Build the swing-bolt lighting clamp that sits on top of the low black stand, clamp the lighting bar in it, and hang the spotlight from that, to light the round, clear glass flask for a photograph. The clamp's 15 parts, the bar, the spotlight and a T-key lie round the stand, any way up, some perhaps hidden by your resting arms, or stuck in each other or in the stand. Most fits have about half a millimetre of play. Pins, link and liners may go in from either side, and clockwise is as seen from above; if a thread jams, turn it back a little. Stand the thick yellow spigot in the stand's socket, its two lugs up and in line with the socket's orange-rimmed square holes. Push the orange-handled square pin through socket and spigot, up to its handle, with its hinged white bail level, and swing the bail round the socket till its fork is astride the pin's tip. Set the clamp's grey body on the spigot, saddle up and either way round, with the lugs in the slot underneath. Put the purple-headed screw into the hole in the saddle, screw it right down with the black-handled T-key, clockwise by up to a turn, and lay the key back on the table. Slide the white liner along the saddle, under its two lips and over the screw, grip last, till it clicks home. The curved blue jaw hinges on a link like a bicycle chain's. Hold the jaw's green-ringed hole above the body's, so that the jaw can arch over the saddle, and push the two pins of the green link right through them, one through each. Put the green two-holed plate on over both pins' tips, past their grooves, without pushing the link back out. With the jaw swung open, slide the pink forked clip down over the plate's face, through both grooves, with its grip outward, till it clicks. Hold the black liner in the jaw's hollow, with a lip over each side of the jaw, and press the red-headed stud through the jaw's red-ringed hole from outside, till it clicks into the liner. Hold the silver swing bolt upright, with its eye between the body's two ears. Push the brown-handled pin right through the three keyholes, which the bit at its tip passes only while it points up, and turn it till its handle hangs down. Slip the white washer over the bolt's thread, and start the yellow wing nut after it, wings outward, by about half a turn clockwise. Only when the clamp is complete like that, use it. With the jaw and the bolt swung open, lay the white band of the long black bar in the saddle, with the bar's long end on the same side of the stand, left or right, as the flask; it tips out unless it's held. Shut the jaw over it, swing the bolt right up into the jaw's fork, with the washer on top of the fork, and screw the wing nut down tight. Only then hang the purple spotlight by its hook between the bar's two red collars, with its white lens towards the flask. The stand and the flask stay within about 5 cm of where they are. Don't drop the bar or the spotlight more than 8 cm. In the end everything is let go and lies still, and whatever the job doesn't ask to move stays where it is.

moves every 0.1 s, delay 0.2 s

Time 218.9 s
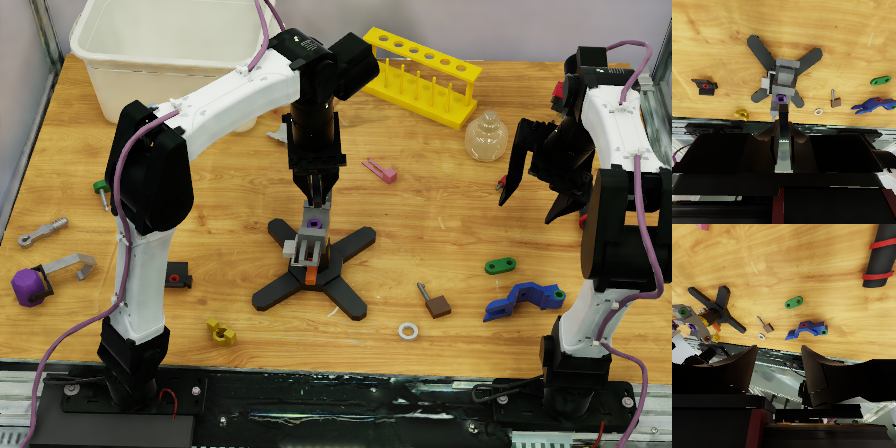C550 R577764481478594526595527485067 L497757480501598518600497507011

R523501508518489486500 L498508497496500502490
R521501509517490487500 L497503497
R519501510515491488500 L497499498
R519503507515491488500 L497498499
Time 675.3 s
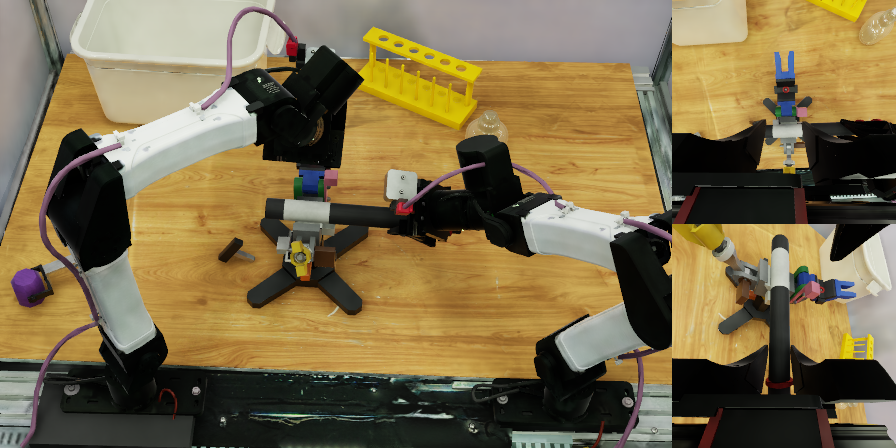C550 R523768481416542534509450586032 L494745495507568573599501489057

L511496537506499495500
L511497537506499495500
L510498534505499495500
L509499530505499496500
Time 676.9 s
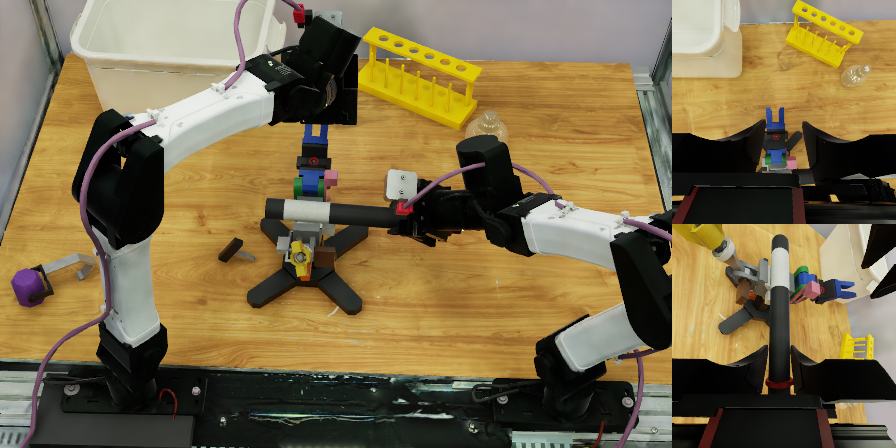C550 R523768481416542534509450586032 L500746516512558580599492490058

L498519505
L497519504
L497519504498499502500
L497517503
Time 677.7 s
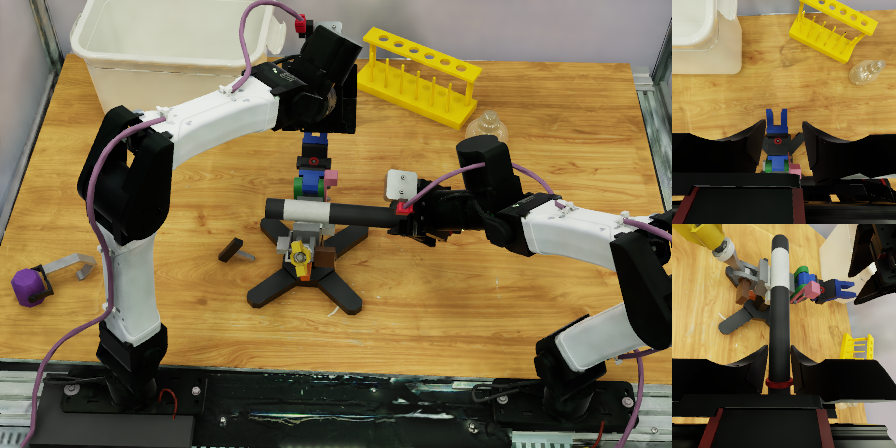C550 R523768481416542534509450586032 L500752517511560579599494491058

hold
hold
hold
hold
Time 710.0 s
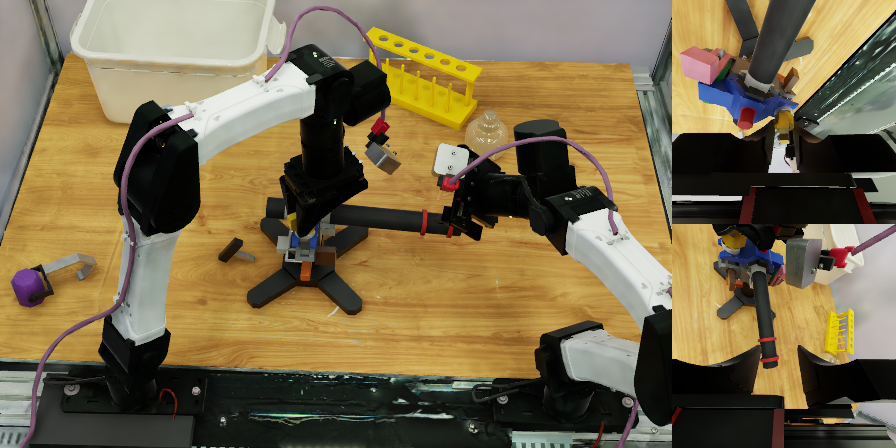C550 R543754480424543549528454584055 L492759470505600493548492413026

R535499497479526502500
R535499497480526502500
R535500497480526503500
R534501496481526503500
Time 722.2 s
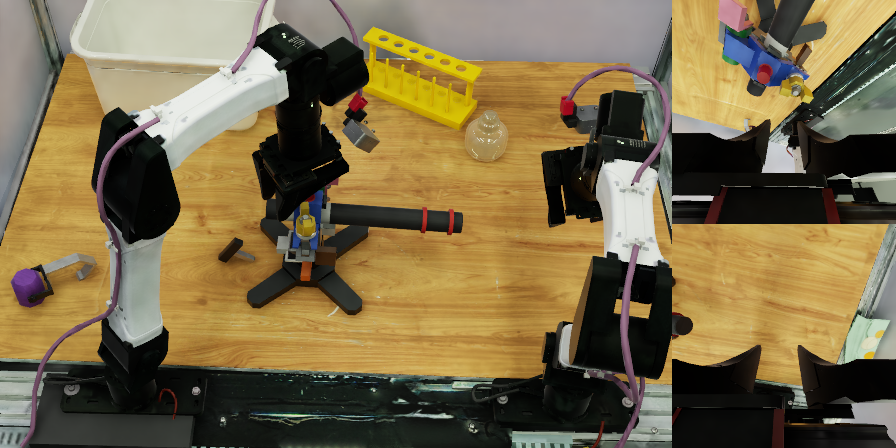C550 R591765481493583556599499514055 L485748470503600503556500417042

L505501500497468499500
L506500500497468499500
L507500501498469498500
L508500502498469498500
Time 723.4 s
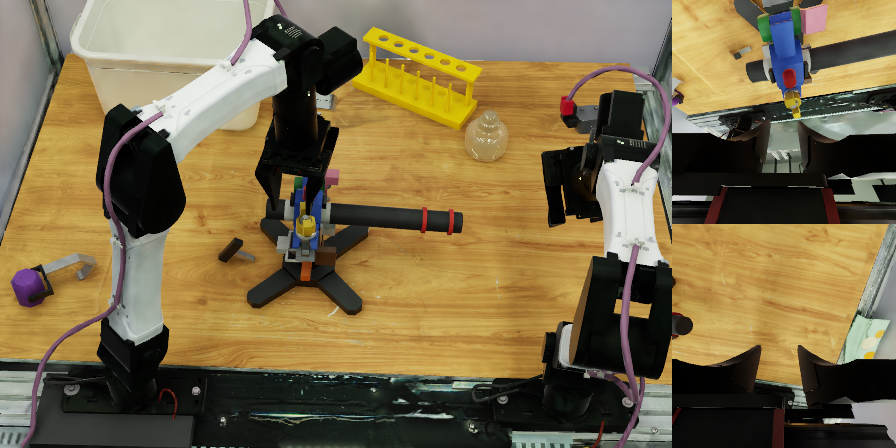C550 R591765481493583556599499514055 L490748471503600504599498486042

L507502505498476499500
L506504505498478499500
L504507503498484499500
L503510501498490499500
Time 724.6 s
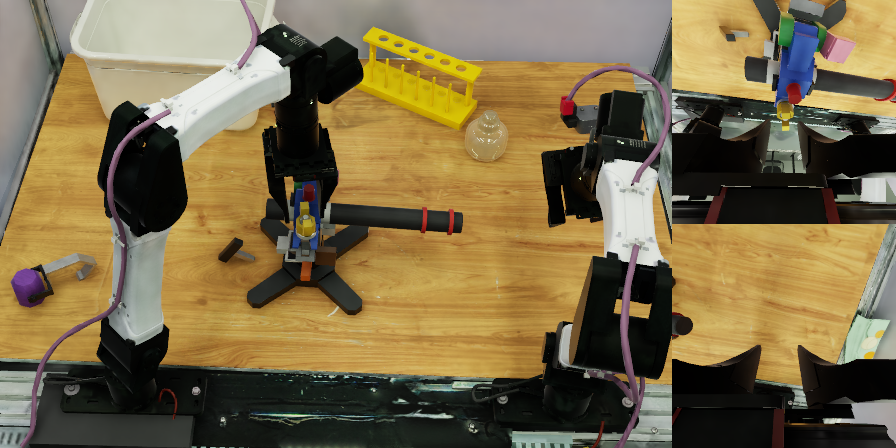C550 R591765481493583556599499514055 L493753471501600502599498516042

L499499497
L499499497
L499498498
L500498499
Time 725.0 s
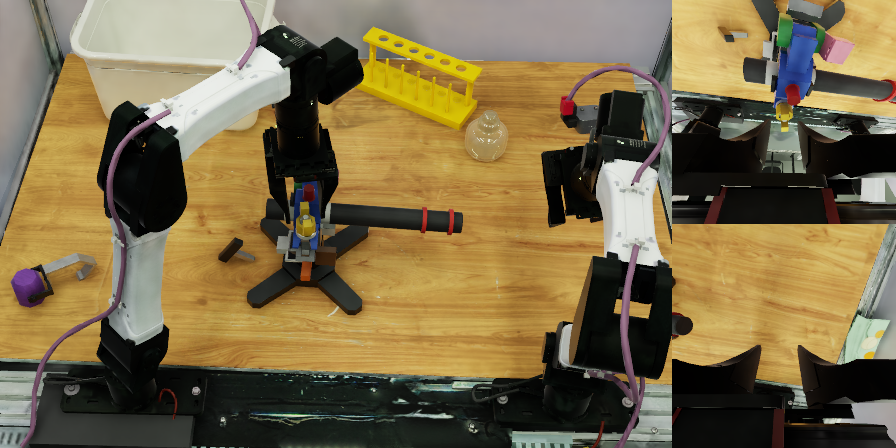C550 R591765481493583556599499514055 L493754471502600501599498516042

hold
hold
hold
hold
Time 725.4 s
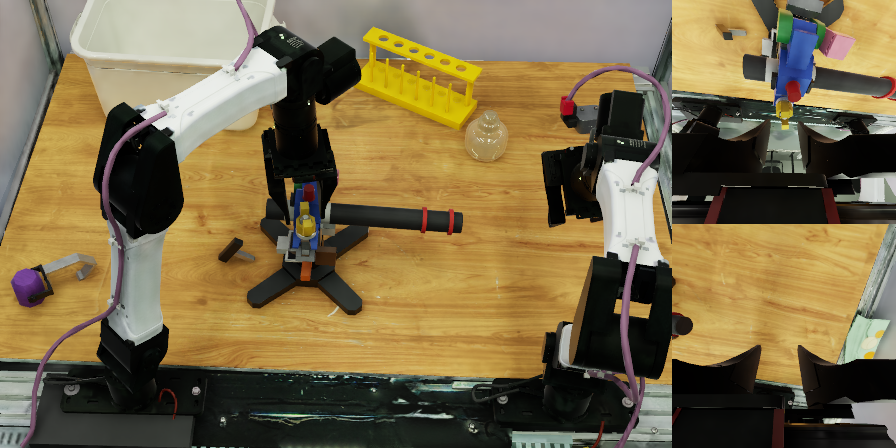C550 R591765481493583556599499514055 L493753471503600502599496517042

L500505500500501504500
L501510500499502506500
L501510500499502507500
L502513500499502506500
L502515500500502506500
L501514500500501505500
L500516499500501505500
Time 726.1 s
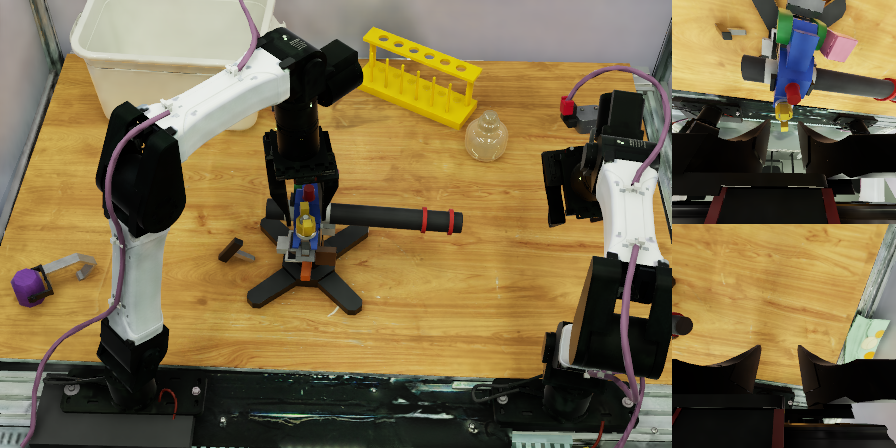C550 R591765481493583556599499514055 L494754471502600501599498517042

L500516500500501504500
L501515500501501504500
L501512500501502503500
L502508501502502503500
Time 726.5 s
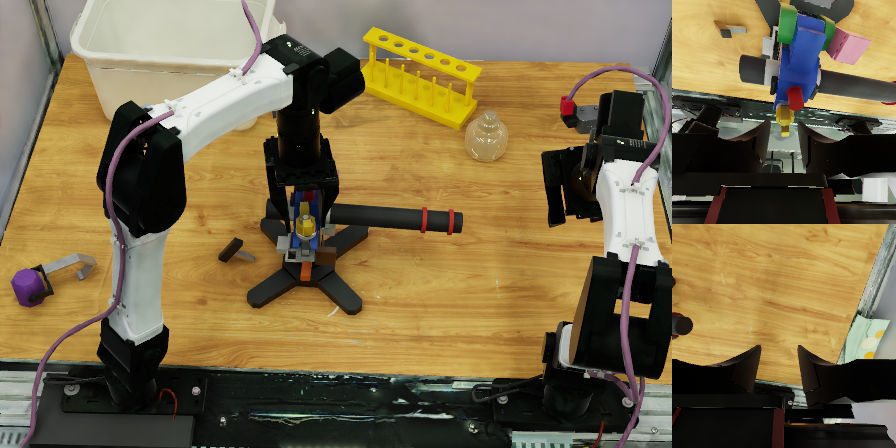C550 R591765481493583556599499514055 L493758470500600499599500517042

L501506501502502503500
L501504501501502503500
L500504501501501503500
L499504501501501503500
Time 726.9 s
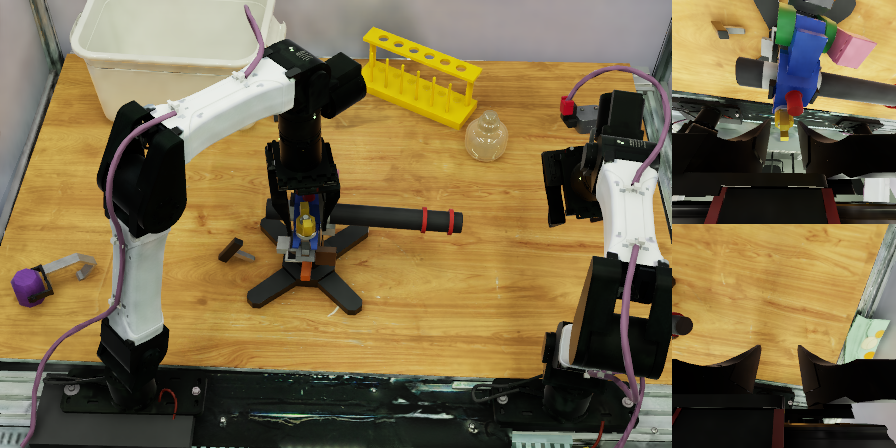C550 R591765481493583556599499514055 L494759470500600500599500517042

L500504501501501503500
L500503500
L500503500
L500503501
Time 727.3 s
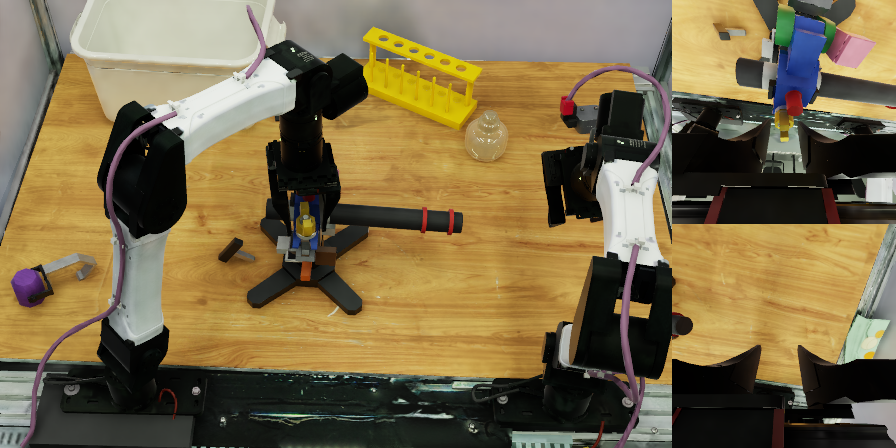C550 R591765481493583556599499514055 L494759470499600501599501515042

L500502501
hold
hold
L500499501500500499460
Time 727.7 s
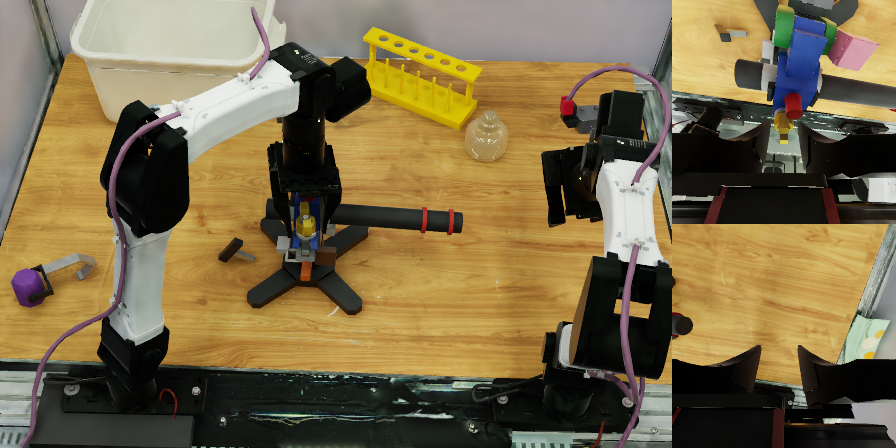C550 R591765481493583556599499514055 L494760470497600501599503515042

L500499501500500499460
L500499500500500499470
L501499499500501500474
L501499499500501500474
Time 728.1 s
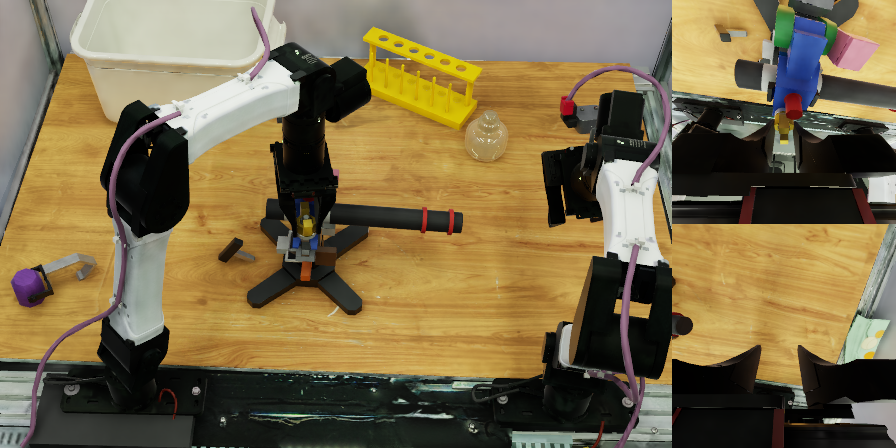C550 R591765481493583556599499514055 L494760470497600501599503515027

L500499500500500500474
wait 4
L501499500500512499490
L501500500500525499490
L501500501500535498490
L502500501500542498490
L501500500500545498490
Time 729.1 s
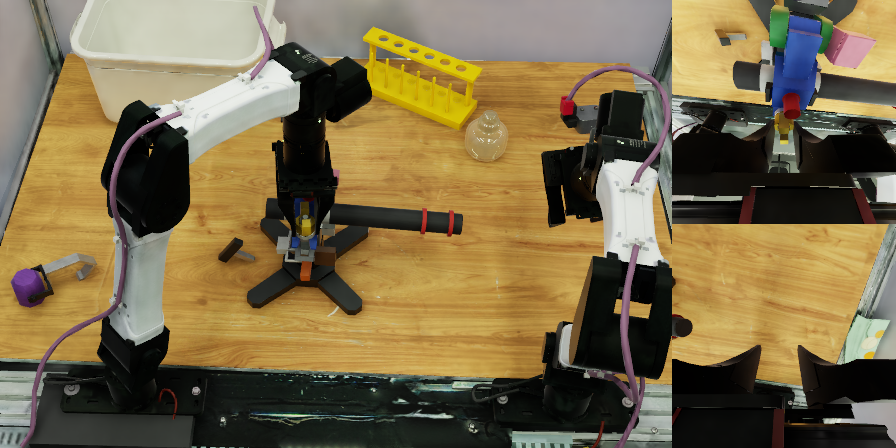C550 R591765481493583556599499514055 L493760470498600501600502502027

L501500500500546498490
L501500500500541498490
L501500501500536498490
L501500501500531498490
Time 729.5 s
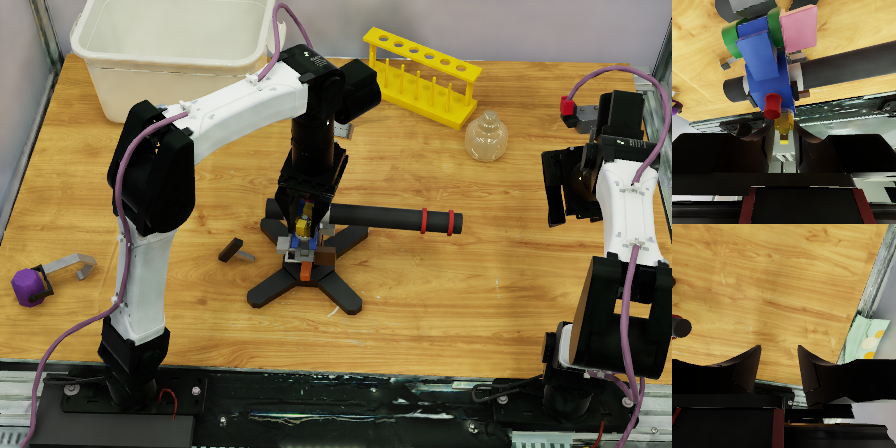C550 R591765481493583556599499514055 L493760470499600502593501464027

L502500501500529498490
L502500501499528498490
L503500501499527498490
L503500501499527498490
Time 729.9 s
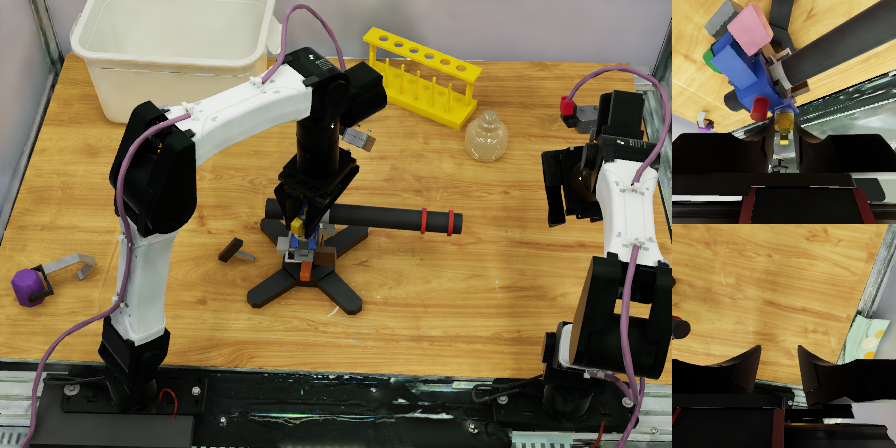C550 R591765481493583556599499514055 L492760470500600501581501441027

L503500500499527498490
L503500500500527498490
L503500500499527498490
L503500500499527498490
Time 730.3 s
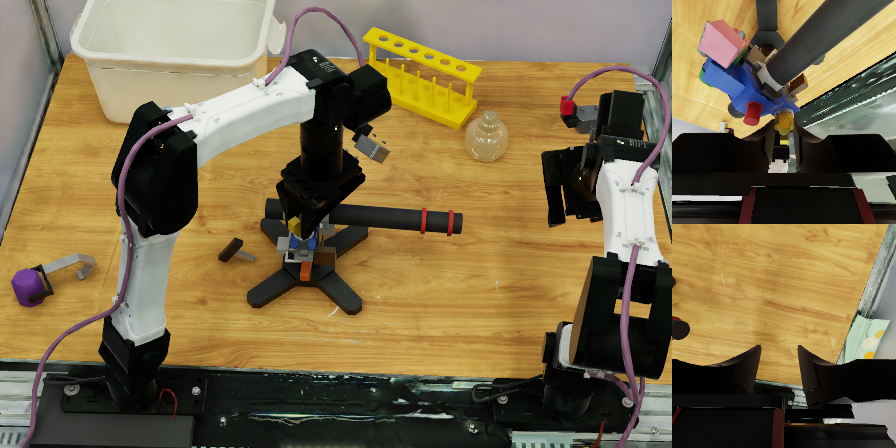C550 R591765481493583556599499514055 L492760470501600501566500425027

L503500500499527498490
L503500500499527498490
L502500500499527498490
L502500500499527498490
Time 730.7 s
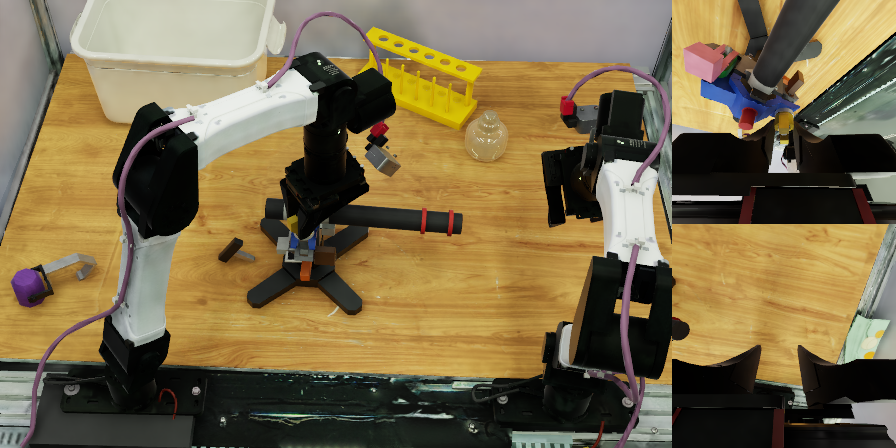C550 R591765481493583556599499514055 L492760470501600500548499412027

L502500500499527497490
L502500500500527497490
L503501500500527497490
L503501500500528496490
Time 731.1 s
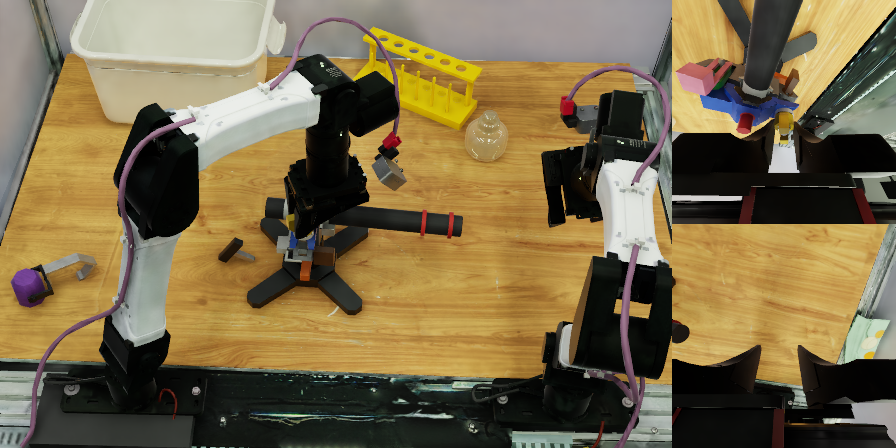C550 R591765481493583556599499514055 L492760470501600498528498404027

L503501500500529496490
L500500500500500500490
L500500500500500500490
hold
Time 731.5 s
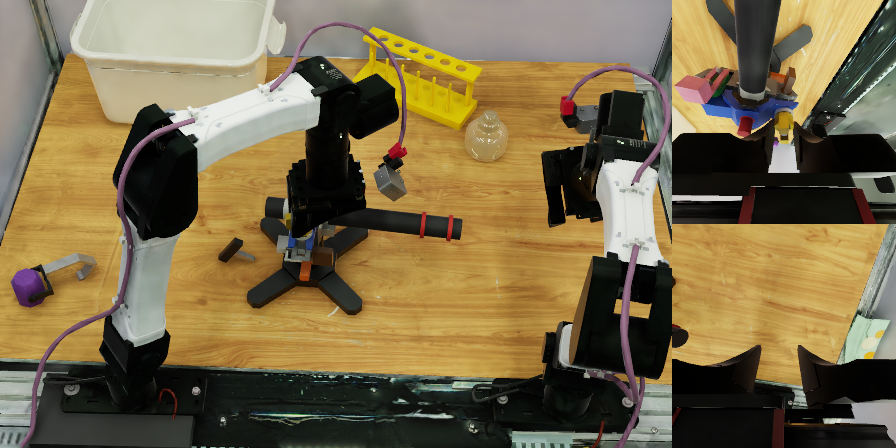C550 R591765481493583556599499514055 L491760470501600497516497401027

hold
hold
L500500500500500500514
L500500500500500500514
L500500500500500500514
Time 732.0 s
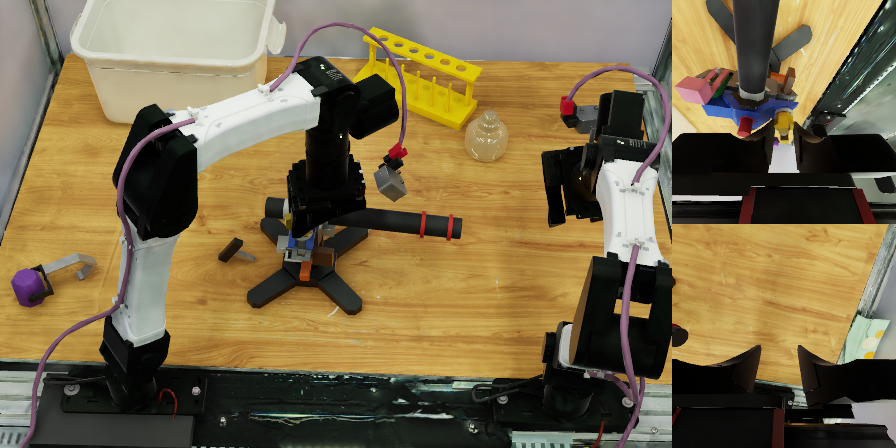C550 R591765481493583556599499514055 L491760470501600497517497402032

hold
hold
hold
hold
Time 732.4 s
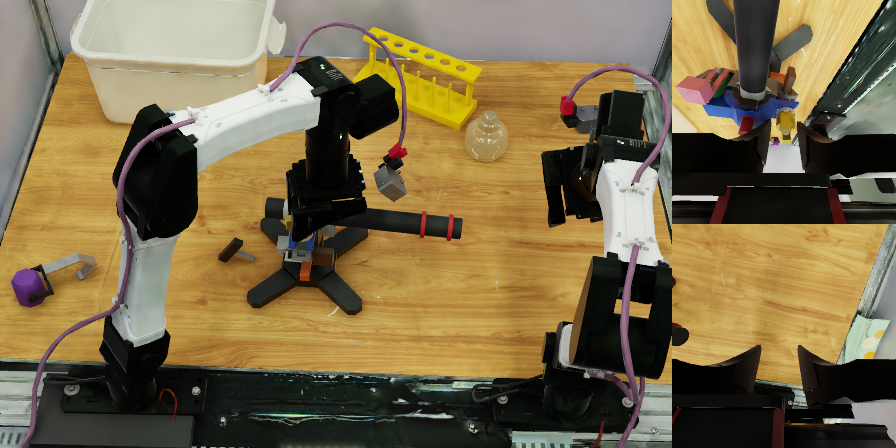C550 R591765481493583556599499514055 L491760470501600498517497402040

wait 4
L496491499500500500526
L492482499500500500526
L481472499500500501518
L471465499500499501500
L456473499499498504500
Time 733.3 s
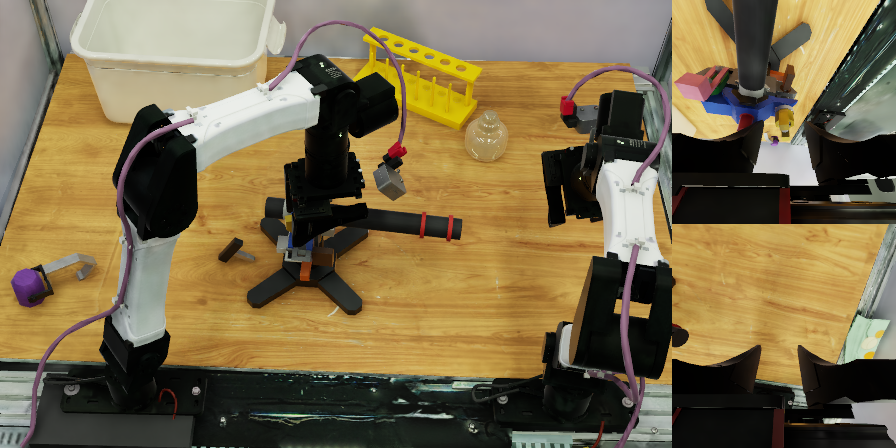C550 R591765481493583556599499514055 L491758470501600498517498402066

L446481498499496506500
L449489497499497506500
L447498495497497508500
L448504496497498509500
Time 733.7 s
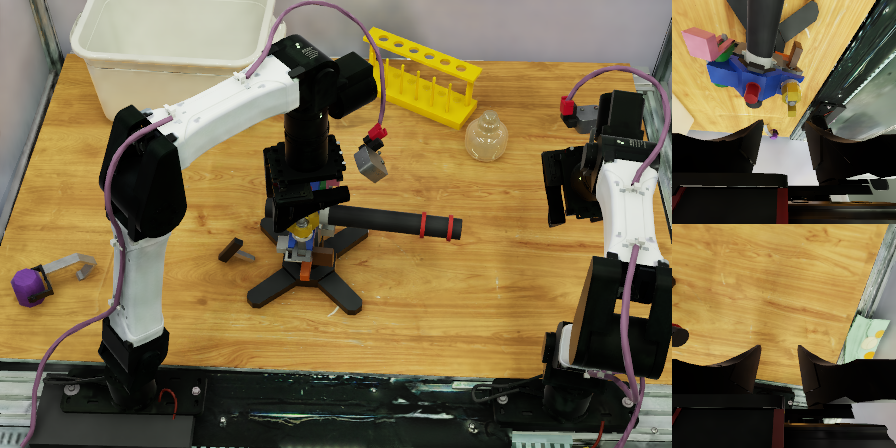C550 R591765481493583556599499514055 L480752471499600497522498403066

L445507497497497509500
L456504497498499507500
L457503497499499506500
L456504497498499506500
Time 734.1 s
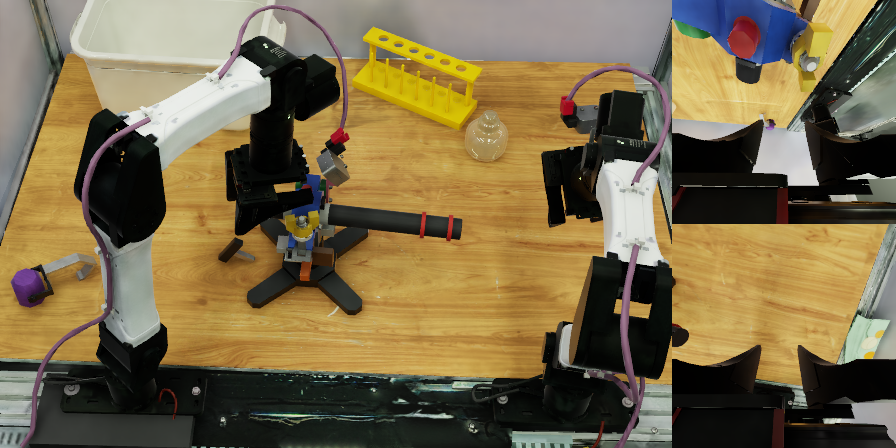C550 R591765481493583556599499514055 L467754471491599493528496404066

L448507497497498508500
L458505498498499506500
L459505498499499506500
L458507498499500506500
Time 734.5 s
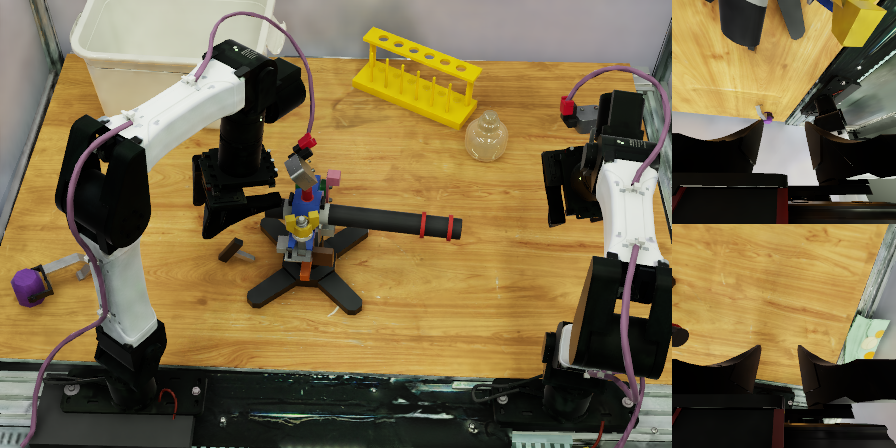C550 R591765481493583556599499514055 L455756471486599490532495405066

L451510498498498507500
L461507498499499506500
L461507499499500506500
L460508499499500506500
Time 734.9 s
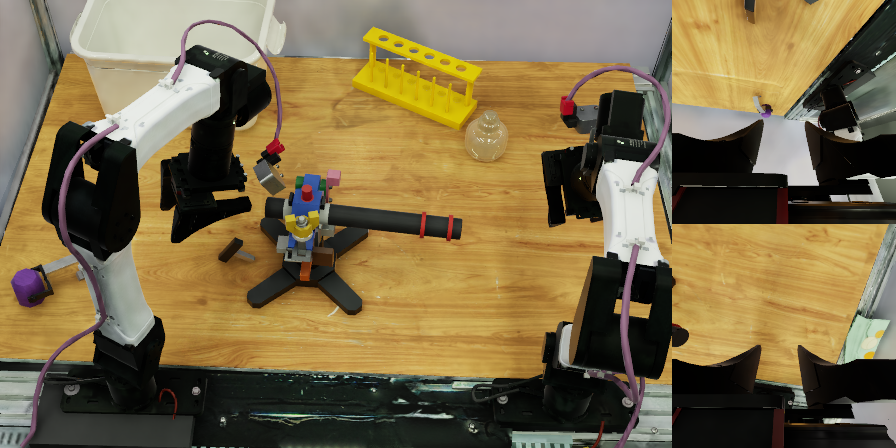C550 R591765481493583556599499514055 L443758470481597487537495407066

L451510498498498507500
L459508498499499507500
L460508498499501507500
L459509498499501507500
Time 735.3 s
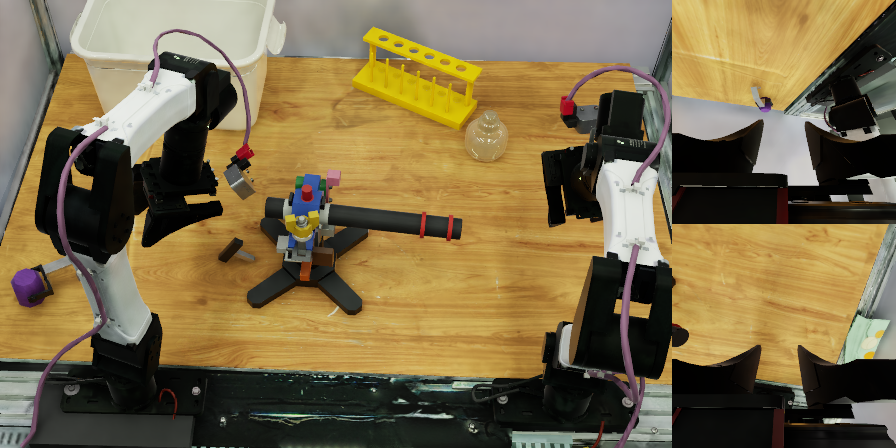C550 R591765481493583556599499514055 L431761470476596485541496409066

L451511497498499508500
L460508497498499507500
L461509498498501507500
L459510499498501507500
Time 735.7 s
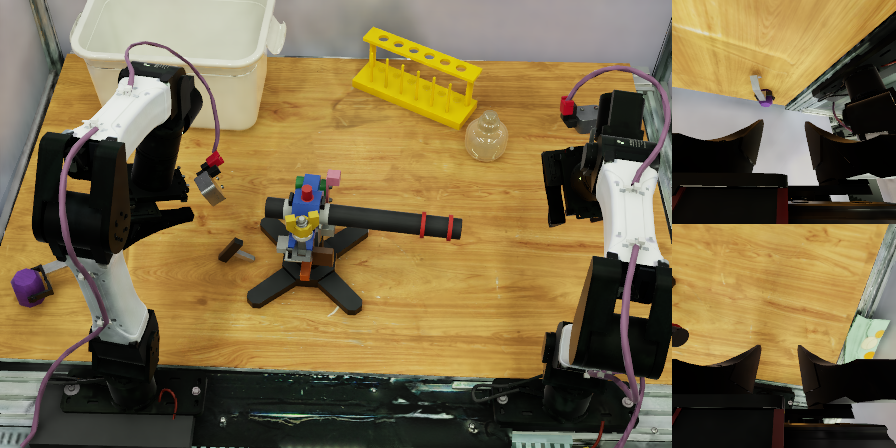C550 R591765481493583556599499514055 L421764470472594482545496411066

L452513497497499508500
L460510497497500507500
L461512498497501507500
L460515498496501507500
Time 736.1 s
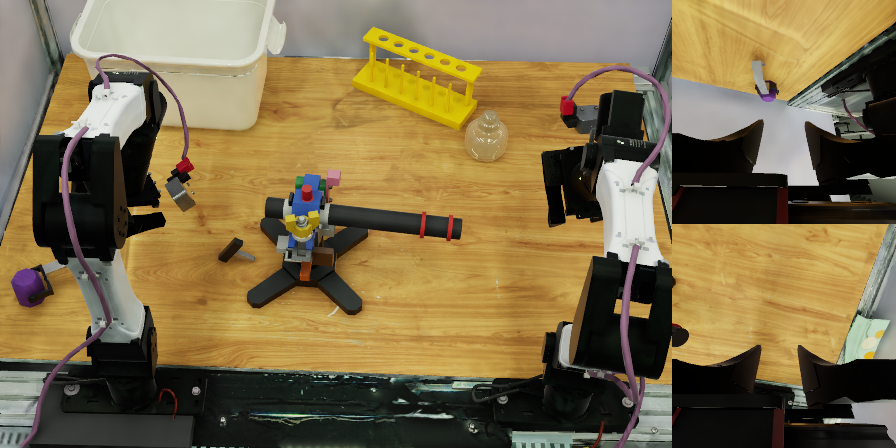C550 R591765481493583556599499514055 L409767470468593481549499413066

L456517497495499508500
L461515497495500507500
L469516498496501506500
L475516497496502505500
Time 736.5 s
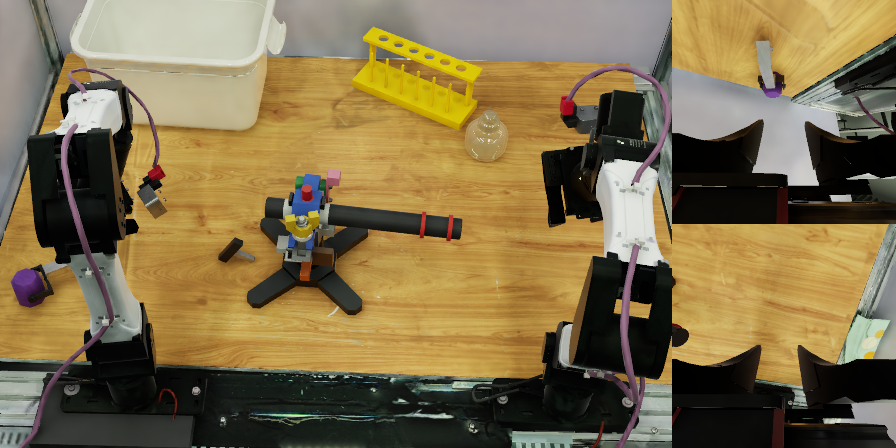C550 R591765481493583556599499514055 L399771470464591479552500414066

L479517495496502505500
L481515495496501504500
L484513495496501504500
L486511495497501503500
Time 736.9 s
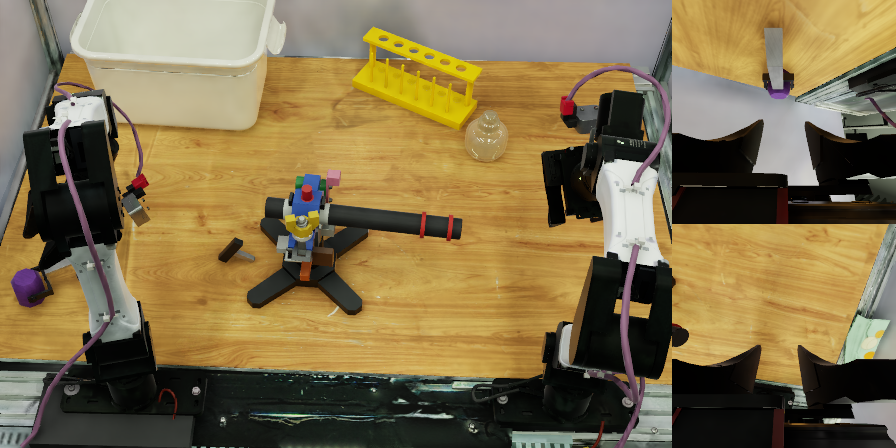C550 R591765481493583556599499514055 L393775471462590478551501414066

L488510493496501503500
L489510492496501502500
L489509492496500503500
L489509492496500502500
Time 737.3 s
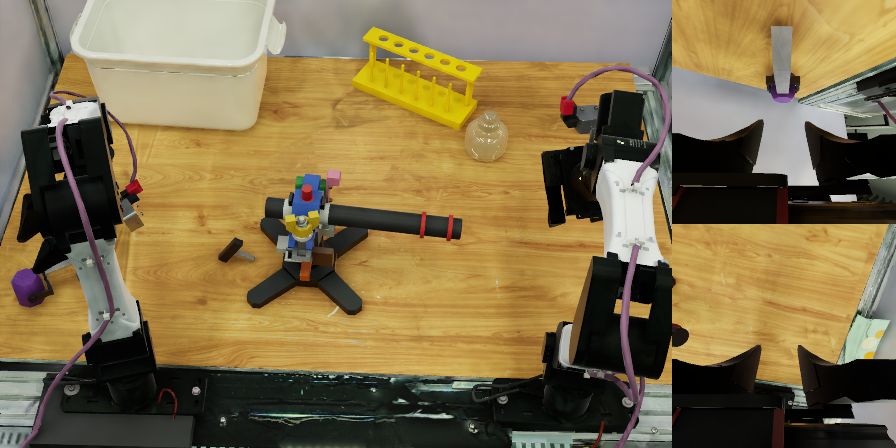C550 R591765481493583556599499514055 L391778471460589478551502414066

L491507491496500502500
L493505491496501502500
L495503491496501502500
L496503491495501501500
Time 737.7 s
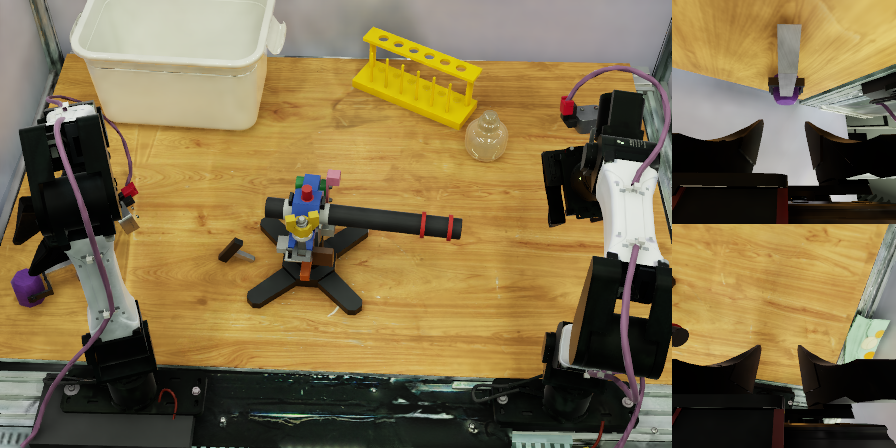C550 R591765481493583556599499514055 L389779472460589478552503415066

L496502490495501501500
L497502490495501501500
L497502491496500501500
L498501494
